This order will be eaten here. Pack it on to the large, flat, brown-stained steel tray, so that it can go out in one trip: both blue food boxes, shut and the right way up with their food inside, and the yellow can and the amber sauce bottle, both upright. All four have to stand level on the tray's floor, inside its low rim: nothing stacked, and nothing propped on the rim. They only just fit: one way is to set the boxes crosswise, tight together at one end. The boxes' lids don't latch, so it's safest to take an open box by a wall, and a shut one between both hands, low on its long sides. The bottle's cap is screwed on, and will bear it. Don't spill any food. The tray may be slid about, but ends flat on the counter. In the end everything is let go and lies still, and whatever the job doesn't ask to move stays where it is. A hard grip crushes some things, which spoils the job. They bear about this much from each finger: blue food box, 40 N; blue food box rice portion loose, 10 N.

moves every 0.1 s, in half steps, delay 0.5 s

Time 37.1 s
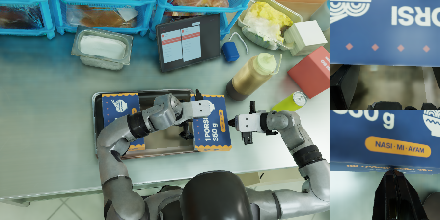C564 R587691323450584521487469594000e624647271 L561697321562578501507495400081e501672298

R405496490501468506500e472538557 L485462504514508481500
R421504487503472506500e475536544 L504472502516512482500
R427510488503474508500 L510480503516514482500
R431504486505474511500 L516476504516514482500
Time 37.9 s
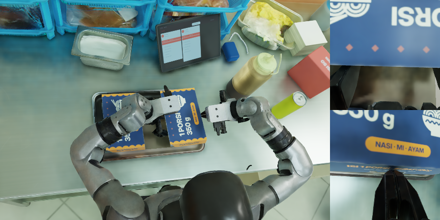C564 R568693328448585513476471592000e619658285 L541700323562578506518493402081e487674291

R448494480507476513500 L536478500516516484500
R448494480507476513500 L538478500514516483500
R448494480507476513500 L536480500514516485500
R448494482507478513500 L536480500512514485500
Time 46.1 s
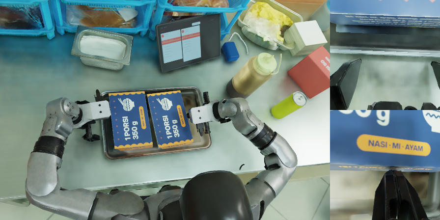C564 R561702330449585515474468591000e615664291 L494707319551585508518499402081e468661269

R468500482498490504500 L534492506505508492500
R468500480498488504500 L530492505505508492500
R474498483498490504500 L528492503505508492500
R474498483498490504500 L528490503505508492500
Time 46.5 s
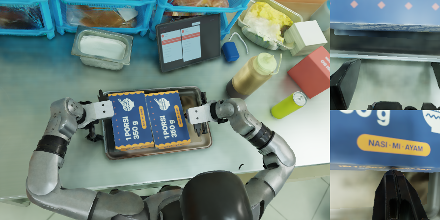C564 R558702330448584515474468591000e614665292 L496707319551586508519497402081e468661270

R472498483497488506500 L530490503505510492500
R468498480499488508500 L532490503503510490500
R466498480499486508500 L532490503503510490500
R468498480499486508500 L530490503505510490500
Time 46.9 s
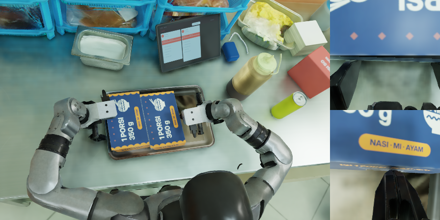C564 R555702329448584514473468591000e612665293 L498708319551585508519498402081e469661270

R470498479499486508500 L530490503505510492500
R470498479499486508500 L532488503505510490500
R470498479499486506500 L532490503505510490500
R470498479499486506500 L530490503505510490500
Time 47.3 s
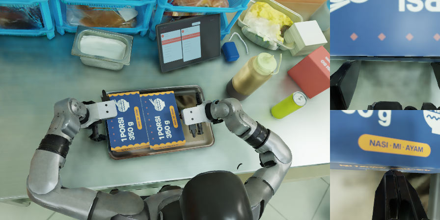C564 R555702329448584514473468591000e612665293 L498708319551585508519497402081e469661270

R470498481497486508500 L532490503505510490500
R470498481499486508500 L532490503505510490500
R470498481499486508500 L532490503505510490500
R470498481499486508500 L532490503505510490500
R470498481499486508500 L532490503505510490500
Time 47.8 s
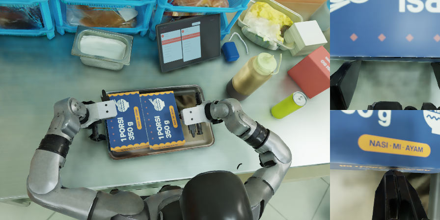C564 R555702329448584514473468591000e612665293 L498708319551585508520497402081e469661270

R497494490500492504500 L516488502505508494500
R522490500500500502500 L500488500504504496500
R537470508499510506540 L488476499502498498500
R548454517497522510540 L474468499502490500500
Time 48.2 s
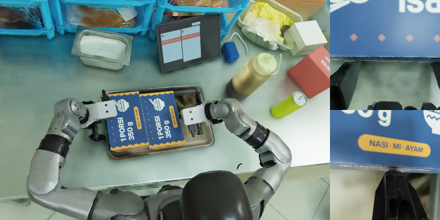C564 R555702329448584514473468591000e612665293 L498708319551585508520497402081e469661270

R548434519496532518540 L466456498500480502500
R540420516495534526540 L466446496500476500500
R543414515497536530538 L470436497502474498500
R545412513499536530524 L472436495500472498500
R551414516501536530509 L470436495500472498500
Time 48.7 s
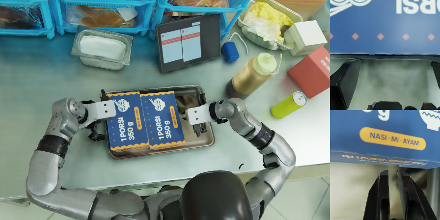C564 R560698330446583517478467592030e615663290 L496705319552585510521499402081e468660268

R553414516501536532500 L468436495500472498500
R557424516501534530500 L480458496500482498500
R555428516501534528500e511490471 L492482499500490498500
R541446514502524522500e506496483
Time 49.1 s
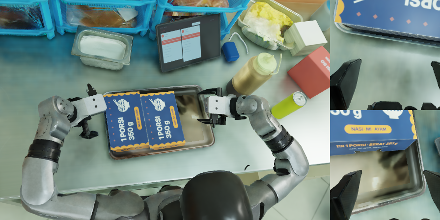C564 R568684333440575528502466594080e620658284 L489694319549585519537500407081e467655264

R545450515500524522500
R555446516499526524500
R549456513500524520500
R551458516500524520500
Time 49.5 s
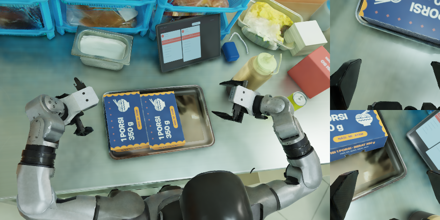C564 R577671336436565542528468591081e623654278 L485687318547585525548499412081e467651262

R558458520500528522500
R554464518498526520500
R556470520498526522500
R564470523497526524500
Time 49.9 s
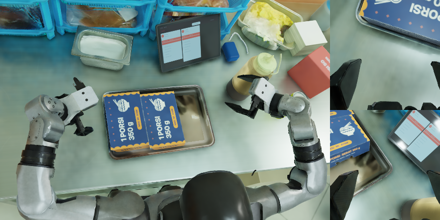C564 R585663339435556552544472585081e624652275 L485687318547585525548499412081e467651262

R556474520498522520500
R558484524496522520500
R557498526492524517500
R561502529492526517500
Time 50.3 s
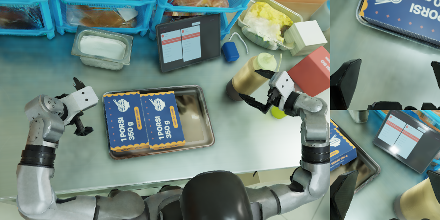C564 R593657342438549561559478578081e624651274 L485686318547585525548499412081e467651261

R542510517493516509500
R535512514493512507500
R531510513493512507500
R533506516495512508500
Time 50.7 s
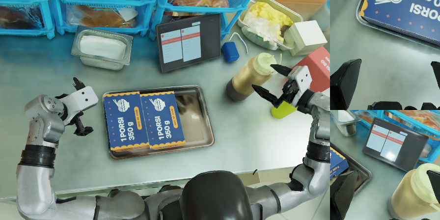C564 R602650347440540569571486569081e623651276 L485686318547585525548499412081e467651261

R529510511493512505500
R525512509494510503500
R521510508496508504500
R519510508496508504500
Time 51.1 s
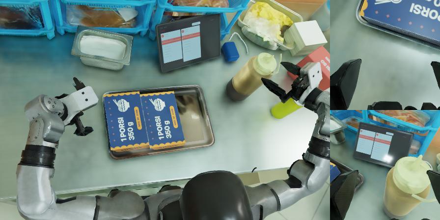C564 R608650350443536574577493563081e622651278 L485686318547585525548499412081e467651261

R521510508496508504500
R517508506496506502500
R512510503496504502500
R508512501
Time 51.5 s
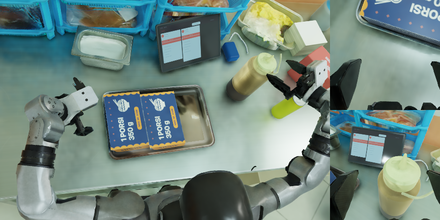C564 R612650352446535576581497559081e622650280 L485687318547585525548499412081e467651261

R504510500
R504510500
R502510498
R502510498
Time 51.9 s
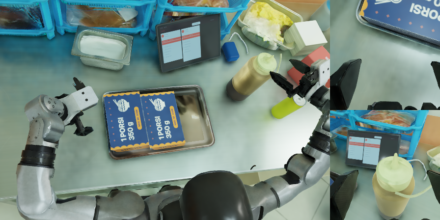C564 R614649353448534578583500556081e621650281 L485687318547585525548499412081e467651261

R502506498
hold
hold
hold
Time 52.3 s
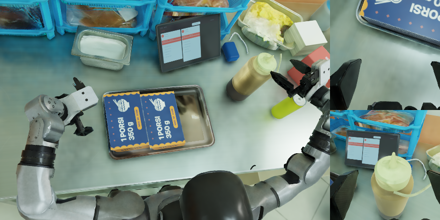C564 R615650353448534578583501556081e621650281 L485687318547585525548499412081e467651261

hold
R491514513
R483530528
R476538538
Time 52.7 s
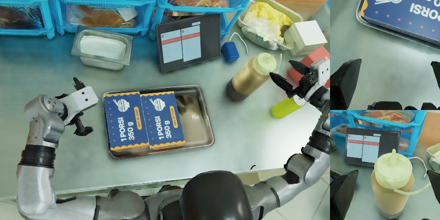C564 R615651353448535578583500556081e621651281 L485687318547585525548499412081e467651261

R474538537
R478542538
R478544538
R487528525500502498470
R495512511500500498470
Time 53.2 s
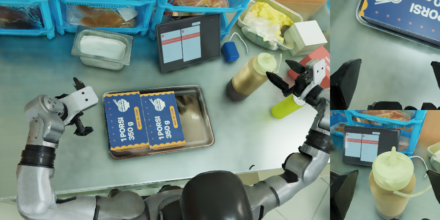C564 R612655357447535577583501556081e620653283 L485687318547585525548499412081e467651261

R500500504500500498482
R498500502500500500489
R496500502500500500489
R496500500500498500489
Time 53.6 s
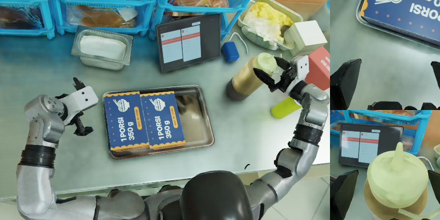C564 R608662363448536577583501556070e618656287 L485687318547585525548499412081e467651261

R498454500
R498410500502500500490
R500422500
R506470497
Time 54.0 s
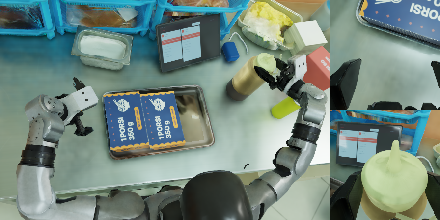C564 R608662363448536578583500556063e617655288 L485687318547585525548499412081e467651261

R508506499
R500494500
R498488500
R496488500
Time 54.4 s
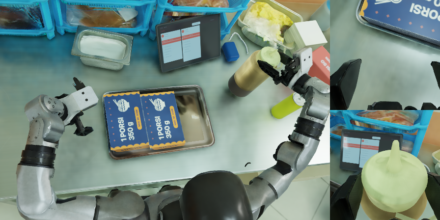C564 R607650363447533578582500557063e616652290 L485687318547585525548499412081e467651261

R496488500
R498490500
R500494500
hold
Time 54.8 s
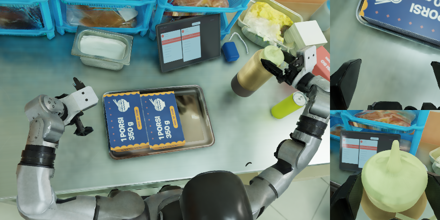C564 R609653363449537578584501554063e615650290 L485687318547585525548499412081e467651261

hold
hold
R471500491500492502490
R442498482500484500490
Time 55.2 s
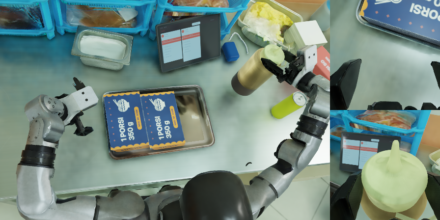C564 R608651363448536578583499555063e615650290 L485687318547585525548499412081e467651261

R420494473500478502490
R412486472502476502490
R416488473502478502490
R419488471502478502490
R419492469502478502490
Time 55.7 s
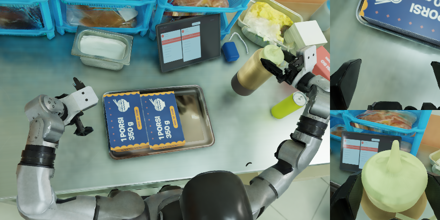C564 R605653362447537576582500557063e616650289 L485687318547585525548499412081e467651261

R419494465502478504490
R423496465502478504490
R422494461504478504490
R424494462504480502490
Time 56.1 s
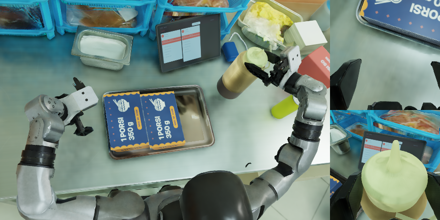C564 R591651357437537568573499568063e617653288 L485686318547585525548499412081e467651261

R428494460504482502490
R430498462502484502490
R435502467502486502490
R456502477502492502490
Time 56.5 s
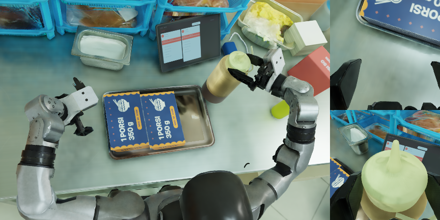C564 R577651352428536559563499577063e617655289 L485686318547585525548499412081e467651261

R473510487e489524511
R485516494
R490524497
R504522504
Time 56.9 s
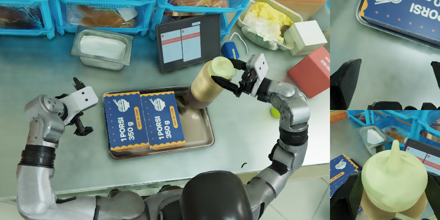C564 R564652345422536551555498584063e615658291 L485686318547585525548499412081e467651261

R504518504
R503510506
R505508507
R505508507
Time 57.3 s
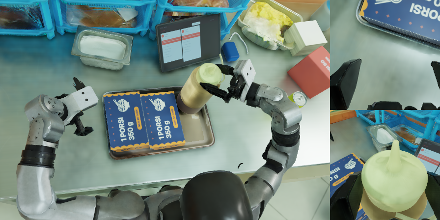C564 R560656342421537550553499585063e614662292 L485686318547585525548499412081e467651261

R504508504502500502490
R504508504
R505508507
R505506507
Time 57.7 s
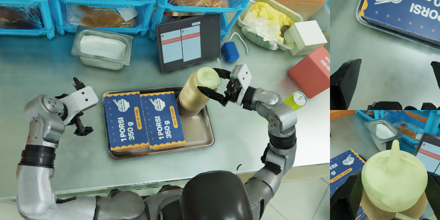C564 R560660342421537550553499585063e614665291 L485686318547585525548499412081e467651261

R505504507
R504504504
R504504504
R504504504
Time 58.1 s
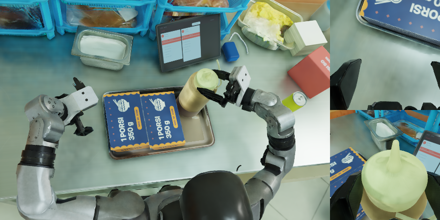C564 R560662342420536549552499585063e615666290 L485686318547585525548499412081e467651261

R505504507
R505504507
R506504505
R504504504
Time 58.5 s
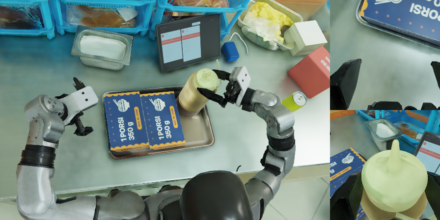C564 R560662342420535549552499586063e615666290 L485686318547585525548499412081e467651261

R504504502
R502504502
hold
hold
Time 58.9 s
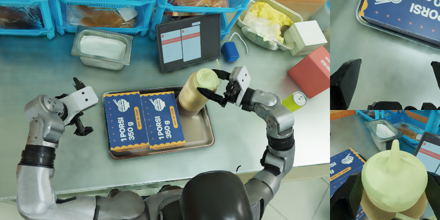C564 R560662342420535549552499585063e615667290 L485686318547585525548499412081e467651261

R502502500500502500520
R502502500498502500520
R497500494498498502514
R493496493
R494494495
R494498495
